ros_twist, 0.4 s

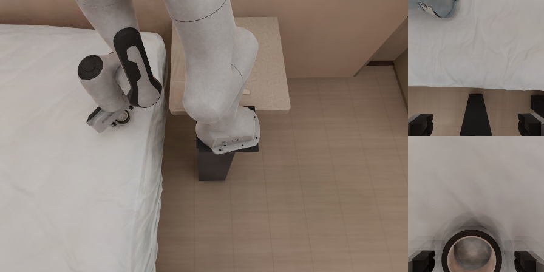R 331 -374 83, 0 0 -100, -65 -76 0, 74. L 320 331 361, -2 0 -100, 3 -100 0, 78. Camera 47 38 936, -1 -36 -93, -100 1 0

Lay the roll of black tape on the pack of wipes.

right_twist: {linear: {x: -0.001, y: -0.001, z: -0.001}, angular: {x: 0.00, y: 0.00, z: 0.00}}
right_gripper: {position: 0.076}
left_twist: {linear: {x: 0.000, y: 0.000, z: 0.000}, angular: {x: 0.00, y: 0.00, z: 0.00}}
left_gripper: {position: 0.078}
